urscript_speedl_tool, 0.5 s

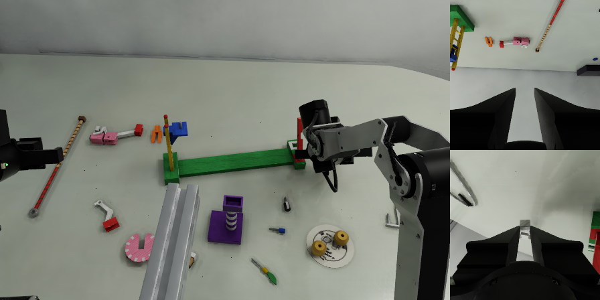R 278 656 568, 47 71 53, -88 38 28, 14. L -330 448 410, -4 57 82, -100 1 -5, 24. Camera 708, 0 75 67, 100 0 0

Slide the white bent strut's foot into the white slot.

speedl(in_tool([-0.021, 0.012, -0.022, -0.01, 0.09, -0.69]), a=5) # right
rq_move(255) # right
speedl(in_tool([0.000, 0.000, 0.000, 0.00, 0.00, 0.00]), a=5) # left
rq_move(181) # left
